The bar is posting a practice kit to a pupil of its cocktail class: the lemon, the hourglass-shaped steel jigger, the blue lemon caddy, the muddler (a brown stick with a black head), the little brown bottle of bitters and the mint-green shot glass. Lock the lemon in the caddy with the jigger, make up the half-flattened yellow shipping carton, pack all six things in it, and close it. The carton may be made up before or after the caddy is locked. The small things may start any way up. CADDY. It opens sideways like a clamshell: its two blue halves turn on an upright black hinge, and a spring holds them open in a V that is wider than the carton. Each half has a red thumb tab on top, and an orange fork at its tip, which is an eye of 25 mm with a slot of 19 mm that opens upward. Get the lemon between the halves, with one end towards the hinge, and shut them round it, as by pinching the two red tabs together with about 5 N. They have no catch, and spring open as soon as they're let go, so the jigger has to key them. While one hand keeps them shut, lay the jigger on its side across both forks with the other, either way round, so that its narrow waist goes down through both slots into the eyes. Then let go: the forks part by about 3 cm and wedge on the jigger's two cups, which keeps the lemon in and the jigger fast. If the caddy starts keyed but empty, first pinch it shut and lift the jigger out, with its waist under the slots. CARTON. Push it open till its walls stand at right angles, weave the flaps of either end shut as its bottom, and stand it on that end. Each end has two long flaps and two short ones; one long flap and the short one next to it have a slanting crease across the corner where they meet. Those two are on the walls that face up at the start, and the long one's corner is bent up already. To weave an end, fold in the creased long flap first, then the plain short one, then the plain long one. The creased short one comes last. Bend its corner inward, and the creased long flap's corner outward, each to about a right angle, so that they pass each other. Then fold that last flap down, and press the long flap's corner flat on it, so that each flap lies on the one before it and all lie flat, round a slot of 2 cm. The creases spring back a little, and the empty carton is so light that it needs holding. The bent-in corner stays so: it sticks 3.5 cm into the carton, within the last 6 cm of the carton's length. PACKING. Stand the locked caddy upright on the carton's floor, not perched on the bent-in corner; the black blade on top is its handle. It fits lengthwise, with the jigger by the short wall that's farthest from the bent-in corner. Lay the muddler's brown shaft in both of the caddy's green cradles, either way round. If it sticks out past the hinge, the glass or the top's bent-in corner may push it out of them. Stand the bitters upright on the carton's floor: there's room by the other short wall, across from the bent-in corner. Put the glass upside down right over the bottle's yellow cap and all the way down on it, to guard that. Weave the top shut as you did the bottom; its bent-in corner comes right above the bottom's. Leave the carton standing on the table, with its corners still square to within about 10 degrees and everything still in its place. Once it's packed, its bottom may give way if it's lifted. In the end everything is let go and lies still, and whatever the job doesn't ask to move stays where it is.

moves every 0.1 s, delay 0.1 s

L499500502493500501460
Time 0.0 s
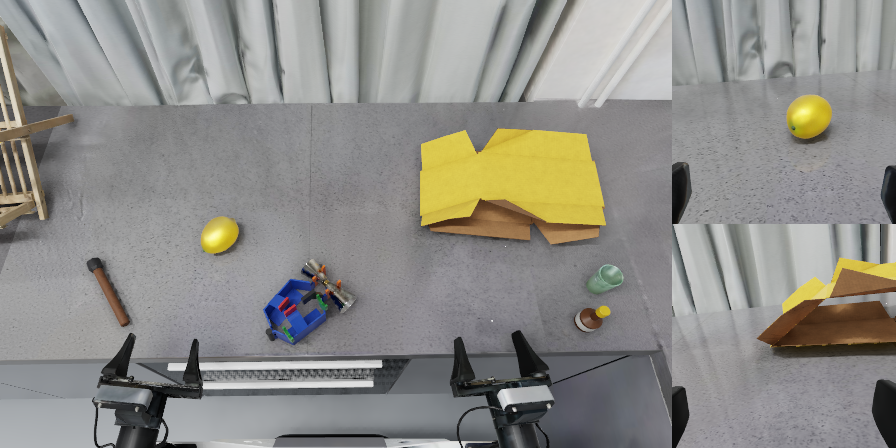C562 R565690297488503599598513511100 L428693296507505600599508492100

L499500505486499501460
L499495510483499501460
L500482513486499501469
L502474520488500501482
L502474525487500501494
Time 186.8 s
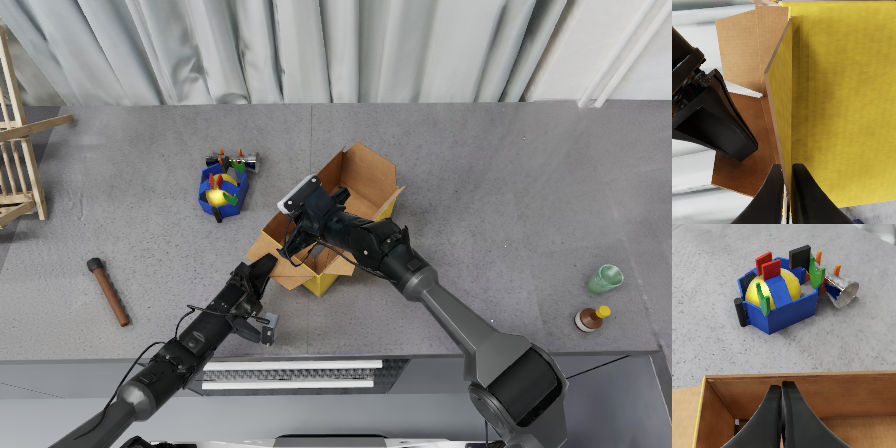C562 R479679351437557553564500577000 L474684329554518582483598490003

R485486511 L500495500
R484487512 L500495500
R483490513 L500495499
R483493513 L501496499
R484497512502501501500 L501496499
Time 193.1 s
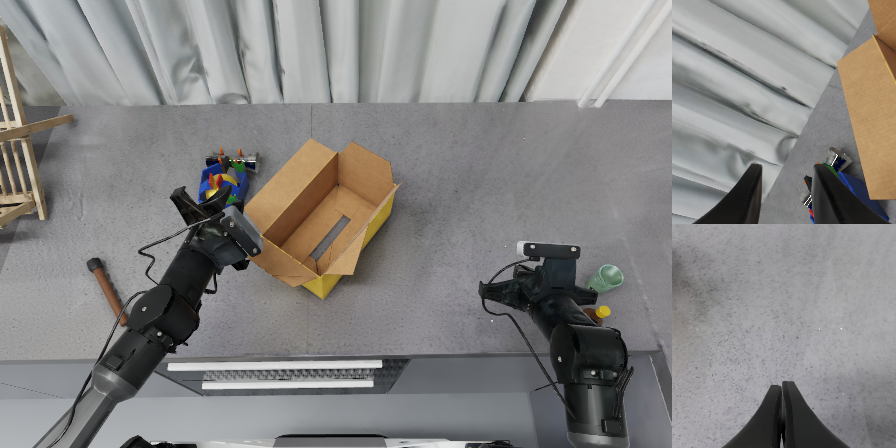C562 R576671318506570571600500492000 L460654347518530594549580465025

R504516503493501501500 L471516534475479488500
R503516504493500501500 L471515537473479484500
R503516504493501501500 L473517538472481481500
R503516504493501501500 L476518536473483480500
R503516504493501501500 L479525536474486479500
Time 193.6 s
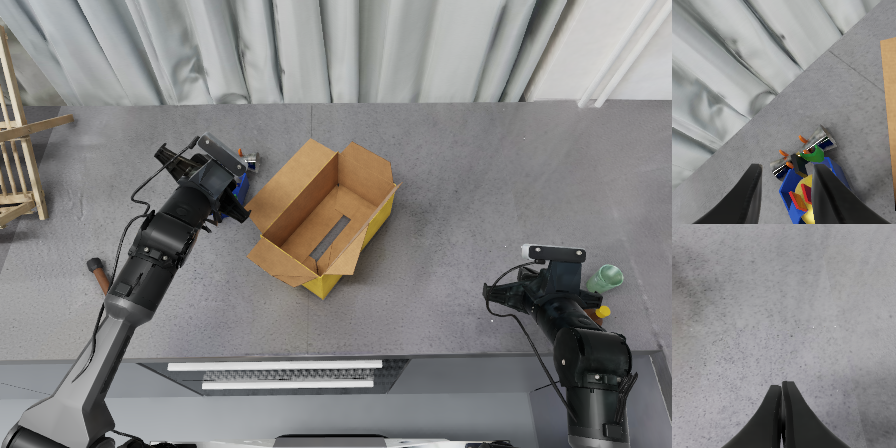C562 R577671317506570571600500492000 L453654362507552585575554461025

R502516504493500501500 L481530535475487477500
R502516504493500501500 L483537532477487479500
R502516504493500501500 L484541528479487482500
R503516504493501501500 L486538521482488486500
R503516504493501500500 L489533516485490488500
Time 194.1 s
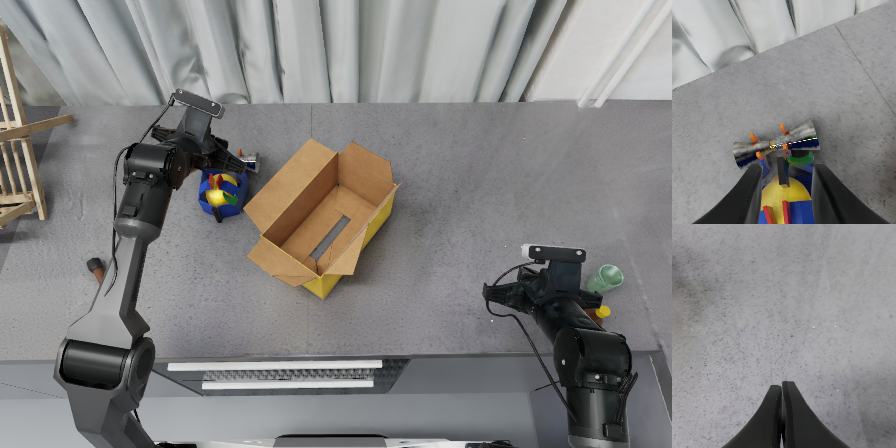C562 R577671318505570571600500492000 L447667381511570570593518468025

R503516504493501500500 L490525510488491490500
R502516504493500501500 L491519507490492491500
R503516504493500501500 L492510499492495494500
R503516504493500501500 L494501492494498497500
R503516504493500500500 L495495487496499499500
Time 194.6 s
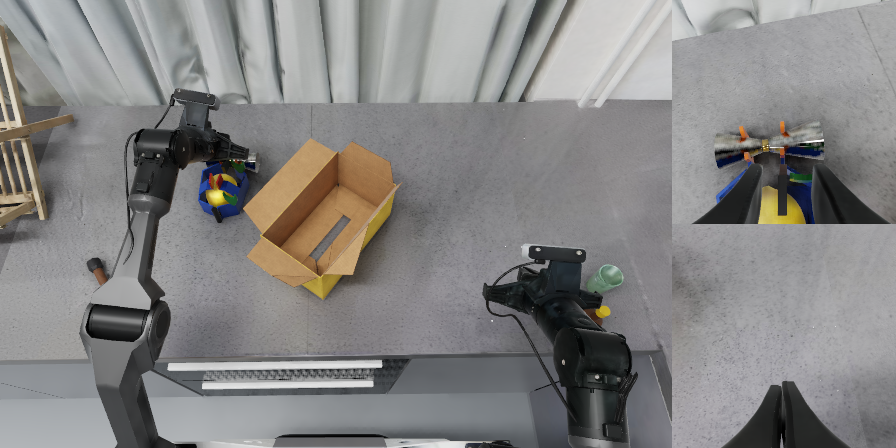C562 R577671317505570571600500492000 L444679389512576564597503478025

R503516504493500500500 L496493486497500500500
R503516504493501500500 L496493486497500500500
R502516504493500501500 L496492486
R502516504493500501500 L496493486
R502516504493500501500 L496493486497500500500
R503516504493501500500 L496493486497500500500
R503516504493501500500 L496493486497500500500
R502516504493501501500 L496493486497500500500
R503516504493500501500 L496493486
R503516504493500500500 L496494488
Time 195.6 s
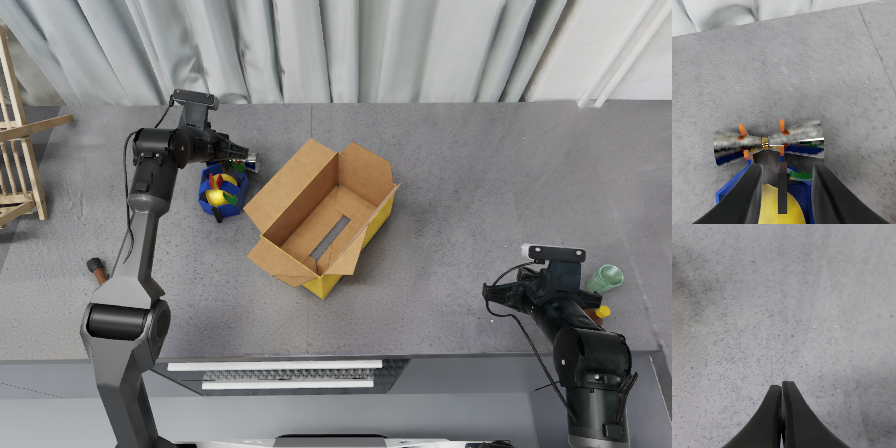C562 R577671318505570571600500492000 L444679389513577563597502478025

R503516504493500500500 L497496492
R503516504493500501500 L498500495
R502516504493500501500 L499501497
R503516504493500500500 L499501498
R502516504493501501500 L499501498
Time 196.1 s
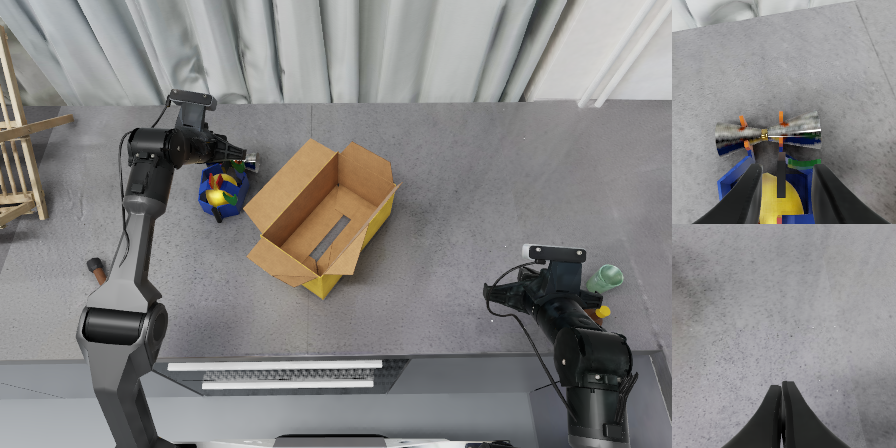C562 R577671317506570571600500492000 L444678387513577562597502478025

R502516504493501501500 L499501498
R502516504493500501500 L499500498
R502516504493500500500 L499500498
R502516504493500500500 L499501498
R502516504493500501500 L498501498
R502516504493500501500 L498500498
R503516504493500501500 L499501498
R503516504493501500500 L499510502498499500500
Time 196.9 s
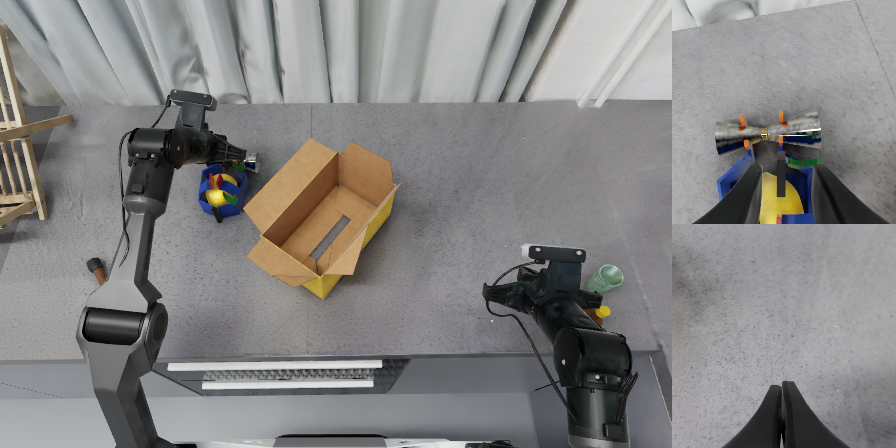C562 R577671318505570571600500492000 L444678386513578562597502478025

R503516504493501500500 L498519506497499500500
R502516504493500501500 L497527506496499500500
R503516504493500500500 L497534505496500501500
R503516504493500500500 L498526503497500500500
R503516504493501500500 L499523502497500500500
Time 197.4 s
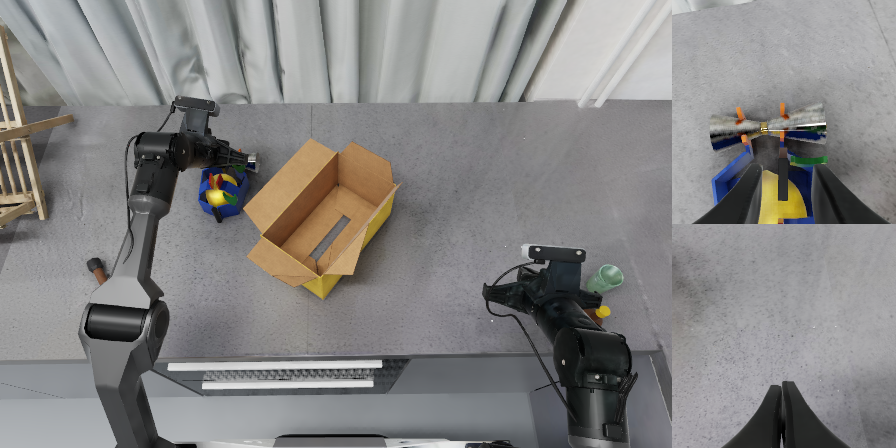C562 R577671318505570571600500492000 L444686387512580559598501478025

R503516504493501501500 L499521502
R503516504493501501500 L499520502
R503516504493500500500 L499520501498500501500
R503516504493500501500 L499517501
R503516504493501501500 L499515501
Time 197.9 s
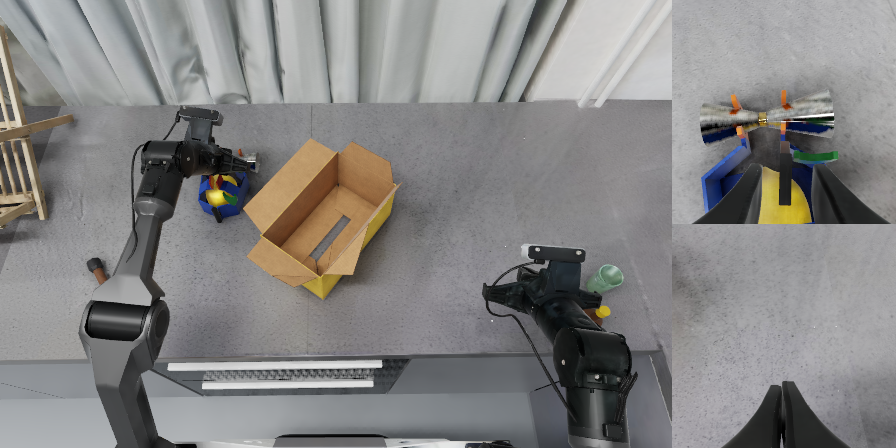C562 R577671318505570571600500493000 L443691388512581558598500479025

R503516504493501501500 L498513501498501501500
R503516504493501501500 L498513501
R502516504493500501500 L498514500
R502516504493500501500 L499512500
R502516504493500501500 L499510500498500500481
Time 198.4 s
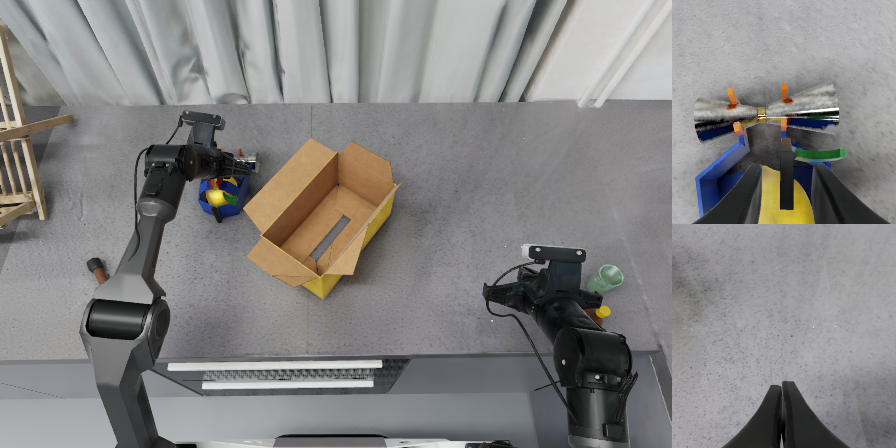C562 R577671317505570571600500492000 L443695388512581557598501478025

R503516504493501500500 L499507500498500500481
R503516504493501500500 L499506500498500500487
R502516504493500501500 L499505500499500501493
R503516504493500501500 L499505500499500501494
R503516504493500501500 L498505500498500501494
